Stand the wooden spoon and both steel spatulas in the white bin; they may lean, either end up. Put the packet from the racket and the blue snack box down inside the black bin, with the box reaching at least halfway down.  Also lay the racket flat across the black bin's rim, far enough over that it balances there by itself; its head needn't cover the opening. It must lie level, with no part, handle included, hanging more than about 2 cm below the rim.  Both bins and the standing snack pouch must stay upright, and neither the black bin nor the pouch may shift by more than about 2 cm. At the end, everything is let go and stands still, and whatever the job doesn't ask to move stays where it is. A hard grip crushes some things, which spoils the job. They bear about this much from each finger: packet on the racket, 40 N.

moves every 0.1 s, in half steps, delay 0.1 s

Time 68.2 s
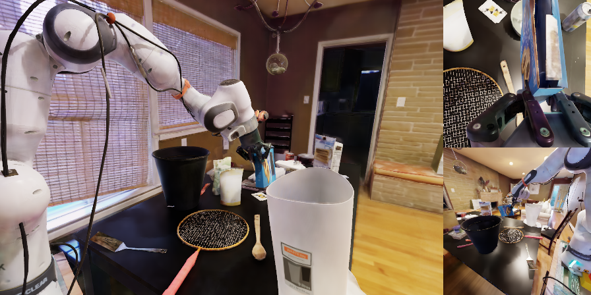C513 R534560465534587534591479464023e419470381

R394390549478468501490
R394390549478468499490
R392390548478470499490
R392390548477472497490
R391394546477472497490
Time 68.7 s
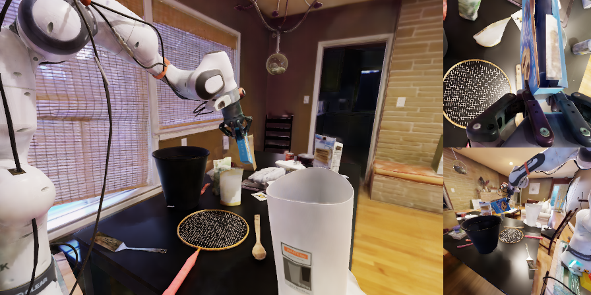C513 R516539478530591530596472490023e411466377

R391396546477474495490
R387402546477474495490
R385408547475472493490
R394424539475476493490
R406440534477478493490
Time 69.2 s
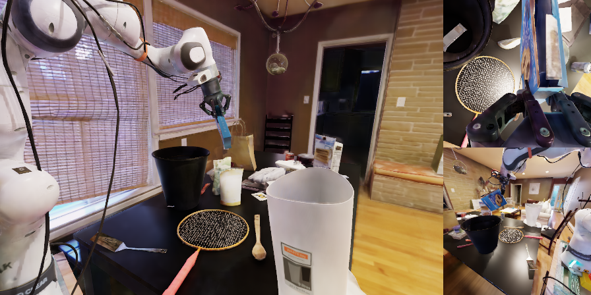C513 R495521490529593524594467514023e407465376

R417452526477480495490
R443468514481486497490
R446476518479484495490
R441484523475482493490
R430486530473478492490
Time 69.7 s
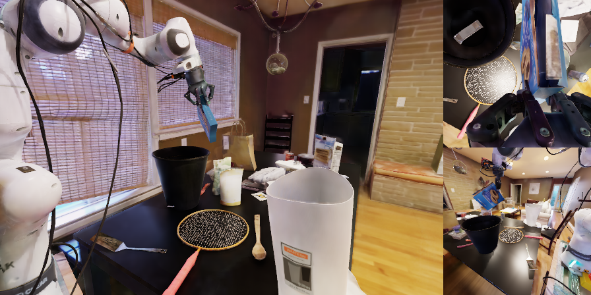C513 R481514495530594518590466529023e404466379

R423498539468476490490
R421508542464474489490
R438514533468480490490
R448530532466480489490
R456542531464480487490
